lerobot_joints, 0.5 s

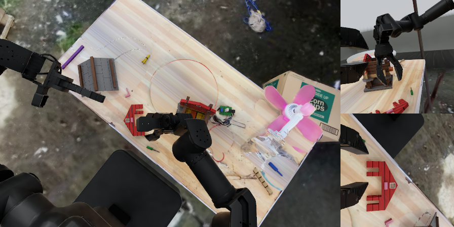R joints -71 -18 85 -90 -17 24 73, 353 127 93, -35 37 -86, 73 68 0, 59. L joints -129 99 -128 -91 -57 -75 35, 330 310 252, 29 -93 -22, 7 25 -97, 26. Camera 342 -12 985, 14 11 -98, 62 -78 0
{"right_j1.pos": -71.4, "right_j2.pos": -18.3, "right_j3.pos": 85.0, "right_j4.pos": -90.1, "right_j5.pos": -17.1, "right_j6.pos": 24.0, "right_j7.pos": 72.6, "right_grip.pos": 55, "left_j1.pos": -128.7, "left_j2.pos": 99.4, "left_j3.pos": -127.6, "left_j4.pos": -91.5, "left_j5.pos": -56.5, "left_j6.pos": -75.5, "left_j7.pos": 35.1, "left_grip.pos": 24}

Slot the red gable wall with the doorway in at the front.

{"right_j1.pos": -69.7, "right_j2.pos": -16.9, "right_j3.pos": 86.2, "right_j4.pos": -88.5, "right_j5.pos": -16.0, "right_j6.pos": 22.9, "right_j7.pos": 71.2, "right_grip.pos": 56, "left_j1.pos": -122.9, "left_j2.pos": 99.6, "left_j3.pos": -121.6, "left_j4.pos": -92.9, "left_j5.pos": -61.4, "left_j6.pos": -73.9, "left_j7.pos": 40.9, "left_grip.pos": 24}
